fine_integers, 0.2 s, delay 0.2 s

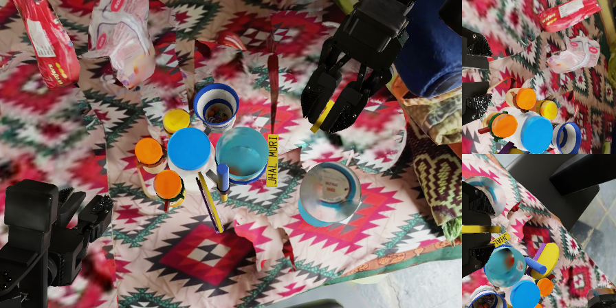R 386 -186 303, -35 42 -83, 75 67 2, 9. L 367 187 229, 67 -23 -71, -41 -91 -10, 17. Camera 158 6 865, 34 -8 -94, -23 -97 0
38641,-18624,30342,-10520,-23738,-3457,945,36692,18746,22894,27649,-6582,11617,1681

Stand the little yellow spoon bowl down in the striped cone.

40124,-16562,30114,-11012,-22853,-3975,0,36704,18731,22916,27661,-6571,11613,1746
